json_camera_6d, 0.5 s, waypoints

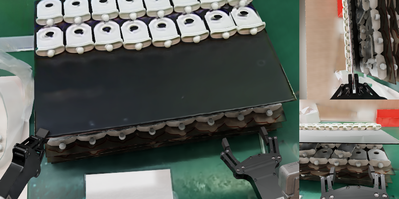R 182 79 851, -30 -81 51, 95 -27 13, 70. L -193 67 813, 38 -75 54, 3 59 81, 4. Camera 905, 0 -42 -91
{"right": {"position": [0.182, 0.079, 0.851], "rotation": [-0.036, -0.522, -0.852, 0.955, -0.270, 0.126], "gripper": 0.070}, "left": {"position": [-0.193, 0.067, 0.813], "rotation": [0.926, 0.290, -0.241, 0.025, 0.592, 0.806], "gripper": 0.004}}

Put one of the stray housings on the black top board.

{"right": {"position": [0.139, 0.078, 0.849], "rotation": [-0.003, -0.515, -0.857, 1.000, -0.024, 0.011], "gripper": 0.070}, "left": {"position": [-0.193, 0.066, 0.812], "rotation": [0.926, 0.289, -0.241, 0.026, 0.590, 0.807], "gripper": 0.000}}
